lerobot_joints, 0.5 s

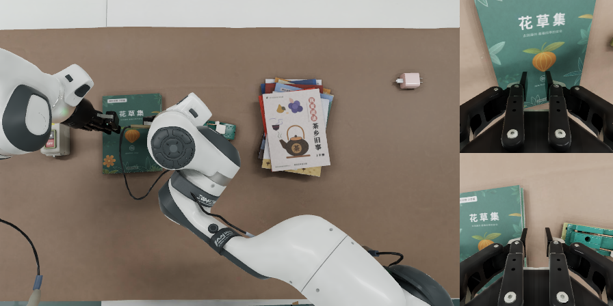R joints 34 48 12 -67 -21 136 57, 634 165 86, 35 20 -91, -2 -98 -22, 26. L joints -9 21 3 -101 -19 114 8, 609 322 86, -14 -27 -95, -1 -96 27, 26. Camera 455 11 861, 11 0 -99, -1 -100 0
{"right_j1.pos": 34.0, "right_j2.pos": 47.7, "right_j3.pos": 12.0, "right_j4.pos": -66.7, "right_j5.pos": -20.8, "right_j6.pos": 135.7, "right_j7.pos": 57.2, "right_grip.pos": 30, "left_j1.pos": -9.3, "left_j2.pos": 20.7, "left_j3.pos": 2.9, "left_j4.pos": -101.1, "left_j5.pos": -19.0, "left_j6.pos": 113.6, "left_j7.pos": 8.0, "left_grip.pos": 30}

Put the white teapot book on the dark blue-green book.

{"right_j1.pos": 25.7, "right_j2.pos": 34.8, "right_j3.pos": 13.6, "right_j4.pos": -88.1, "right_j5.pos": -19.3, "right_j6.pos": 141.3, "right_j7.pos": 51.8, "right_grip.pos": 30, "left_j1.pos": -14.2, "left_j2.pos": 18.2, "left_j3.pos": -0.3, "left_j4.pos": -106.5, "left_j5.pos": -22.2, "left_j6.pos": 123.1, "left_j7.pos": 0.5, "left_grip.pos": 30}
